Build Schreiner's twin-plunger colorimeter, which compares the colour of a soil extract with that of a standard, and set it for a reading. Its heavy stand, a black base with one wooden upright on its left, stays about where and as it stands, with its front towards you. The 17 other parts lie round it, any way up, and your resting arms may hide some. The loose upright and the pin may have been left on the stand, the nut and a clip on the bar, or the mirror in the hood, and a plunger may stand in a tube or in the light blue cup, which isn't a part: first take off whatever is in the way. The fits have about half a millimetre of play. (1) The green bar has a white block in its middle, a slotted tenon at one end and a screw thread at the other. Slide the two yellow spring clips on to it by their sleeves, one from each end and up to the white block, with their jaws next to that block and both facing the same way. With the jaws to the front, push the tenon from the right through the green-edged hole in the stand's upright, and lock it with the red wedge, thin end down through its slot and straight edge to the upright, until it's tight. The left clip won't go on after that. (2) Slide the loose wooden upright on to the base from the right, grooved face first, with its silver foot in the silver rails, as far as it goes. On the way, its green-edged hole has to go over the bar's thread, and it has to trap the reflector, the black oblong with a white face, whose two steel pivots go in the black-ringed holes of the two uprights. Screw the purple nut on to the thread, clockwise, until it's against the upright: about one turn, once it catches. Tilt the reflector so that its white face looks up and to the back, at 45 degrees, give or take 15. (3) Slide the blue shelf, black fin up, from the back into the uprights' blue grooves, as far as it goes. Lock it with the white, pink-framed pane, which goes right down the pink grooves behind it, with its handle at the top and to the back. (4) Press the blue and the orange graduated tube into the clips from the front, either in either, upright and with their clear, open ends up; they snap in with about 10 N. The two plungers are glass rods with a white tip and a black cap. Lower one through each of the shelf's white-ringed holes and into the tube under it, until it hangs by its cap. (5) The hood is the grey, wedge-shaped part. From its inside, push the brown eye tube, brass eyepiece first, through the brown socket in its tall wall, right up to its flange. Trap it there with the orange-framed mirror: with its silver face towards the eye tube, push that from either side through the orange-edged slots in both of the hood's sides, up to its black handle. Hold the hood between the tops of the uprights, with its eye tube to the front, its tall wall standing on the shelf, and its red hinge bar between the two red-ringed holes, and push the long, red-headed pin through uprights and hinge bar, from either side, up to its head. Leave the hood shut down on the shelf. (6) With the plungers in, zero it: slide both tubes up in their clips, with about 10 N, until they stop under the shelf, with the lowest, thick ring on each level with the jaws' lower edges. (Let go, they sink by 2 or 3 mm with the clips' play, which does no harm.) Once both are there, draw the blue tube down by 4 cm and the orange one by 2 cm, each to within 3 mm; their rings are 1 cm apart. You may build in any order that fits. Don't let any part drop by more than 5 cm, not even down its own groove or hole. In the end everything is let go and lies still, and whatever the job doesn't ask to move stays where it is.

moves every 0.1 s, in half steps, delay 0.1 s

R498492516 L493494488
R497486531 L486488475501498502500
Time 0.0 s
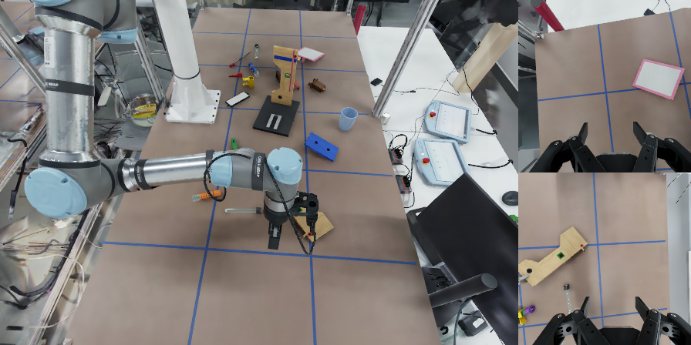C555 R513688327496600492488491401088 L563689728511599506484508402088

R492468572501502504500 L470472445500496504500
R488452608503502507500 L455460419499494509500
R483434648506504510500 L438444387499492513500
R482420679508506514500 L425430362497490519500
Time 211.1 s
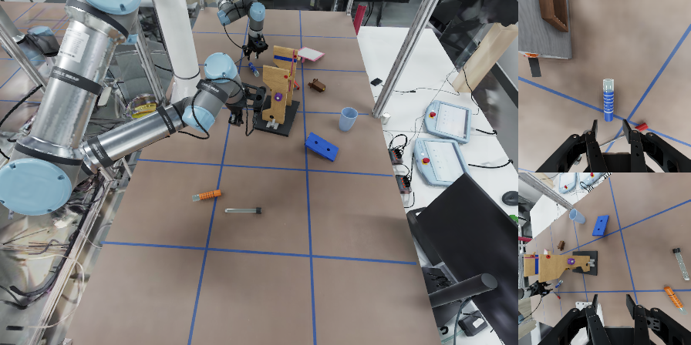C555 R488666433513589544476545414059 L493730628490597523408500462053

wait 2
L497514503
L497528508
L492554514
L488578520
L487582522
L487582522
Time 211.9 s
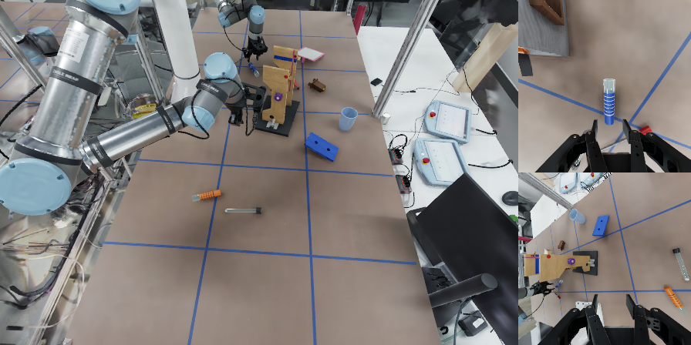C555 R488666433513589544476545414059 L493736629490597523408500462053

L490570519
L491560516
L494542511
L494528507
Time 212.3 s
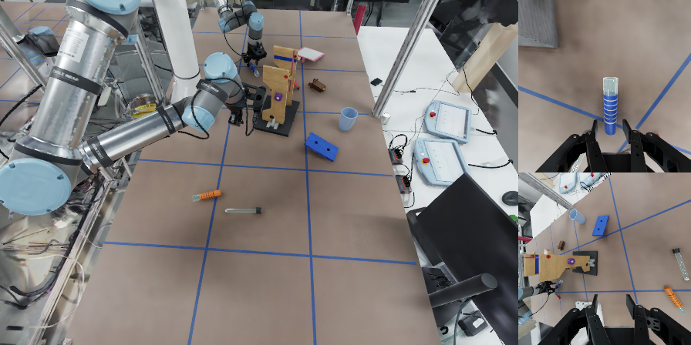C555 R488666432513589544476545414059 L492744631490597523408500462053

L495516504
L496508501
L496504501
hold
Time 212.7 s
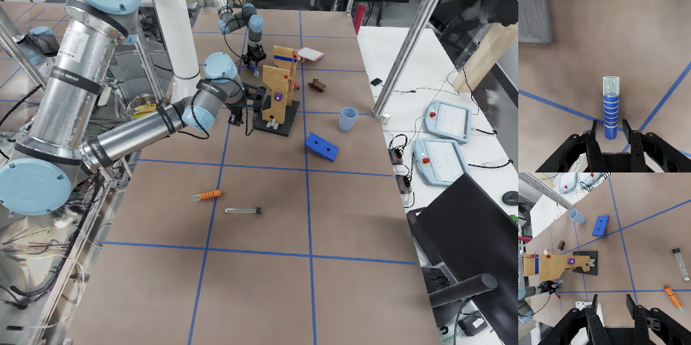C555 R488666432513589544476545414059 L491747632490597523408500462053

hold
hold
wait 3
L502500499502500499460
L502500499502500499460
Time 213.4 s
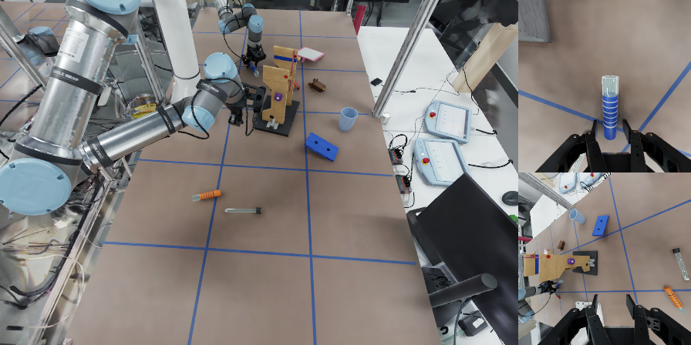C555 R488666432513589544476545414059 L491747632490597523408500462053

L502500499502500499460
hold
L499500498500500500461
L500500500500500500474
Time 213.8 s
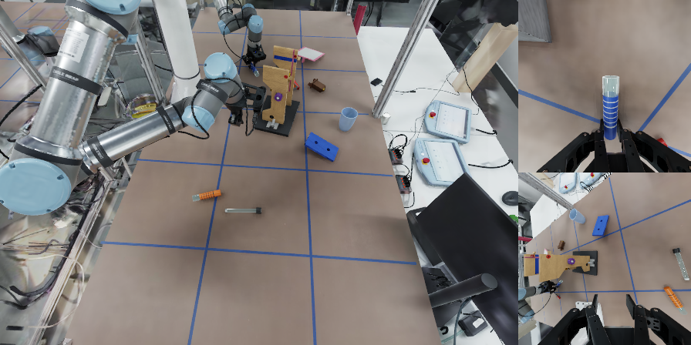C555 R488666433513589544476545414059 L491747632490597524408500462027

L500500500500500500474
L500500500500500500474
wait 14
L500490500
L500480500
L500460500
L500442500
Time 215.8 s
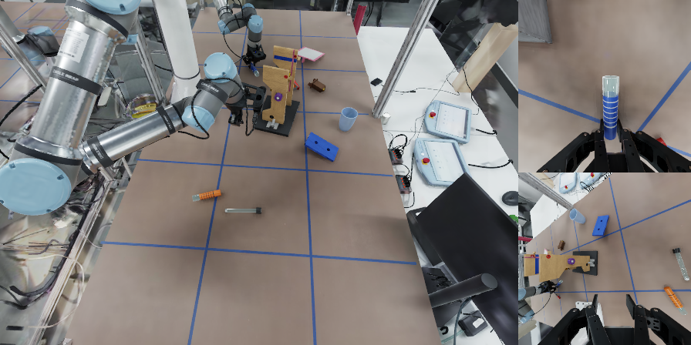C555 R488666433513589544476545414059 L491746632490597524408500462026

L501428502
L501420502
L501428502
L503436501
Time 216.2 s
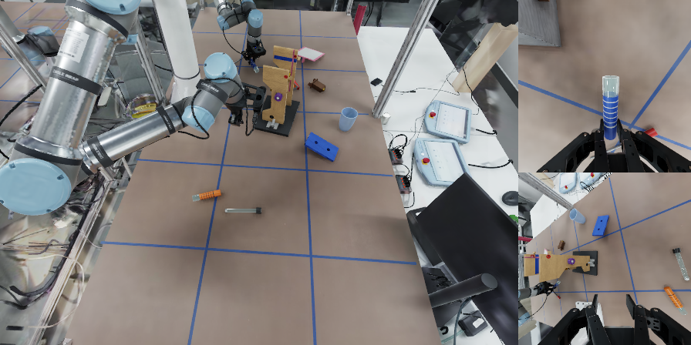C555 R488666433513589544476545414059 L491739632490597524408500462026

L503456501
L503470501
L503484501
L503490501
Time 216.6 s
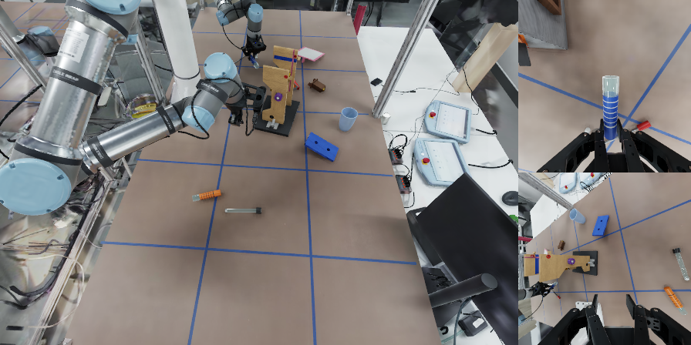C555 R488666433513589544476545414059 L491733632490597524408500462026

L502494499
L502496499
hold
hold
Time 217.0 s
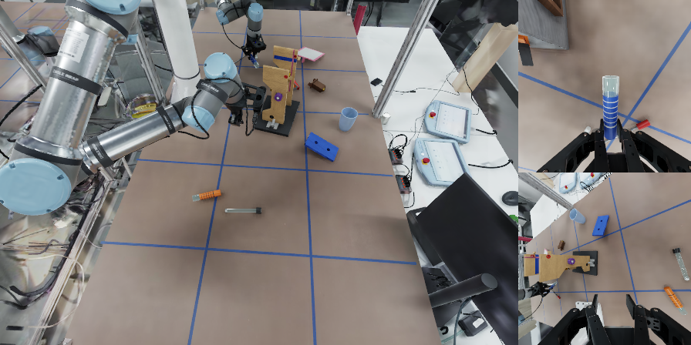C555 R488666433513589544476545414059 L491732632490596524408500462026

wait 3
L502498484497498497490
L505496470493498494490
L513488435482494488490
L519480407476492482490
L526470374461488472490
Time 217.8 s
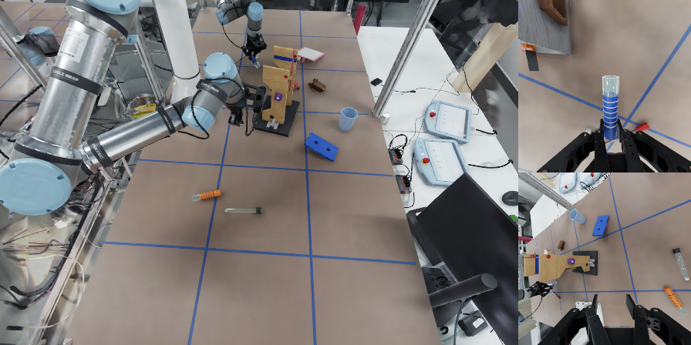C555 R488666433513589544476545414059 L492731628492597521408501461026

L532462350451484463490
L535458336442482456490
L534454328436480452490
L532452329431478450490
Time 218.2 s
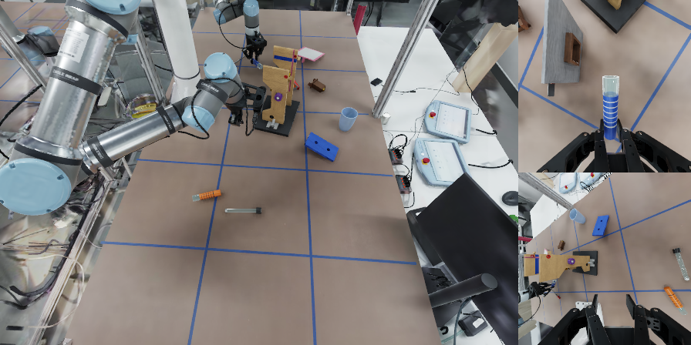C555 R488666433513589544476545414059 L496727612506600503411507455026

L527450328428476449490
L524448330428476447490
L521448333428476447490
L519448334428476447490
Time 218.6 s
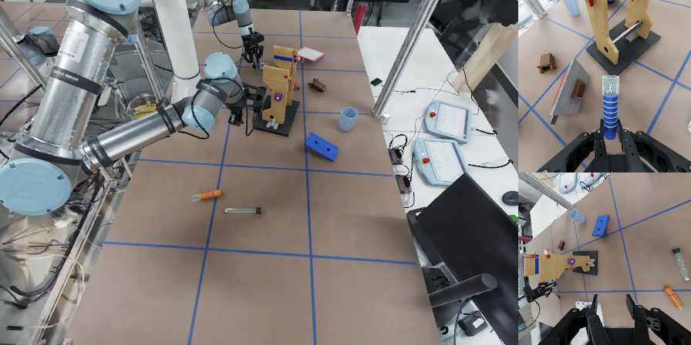C555 R488666433513589544476545414059 L500721591529593476417511445026

L516446333426476447490
L514446331426476449490
L514444331428476449490
L519446334429476450490
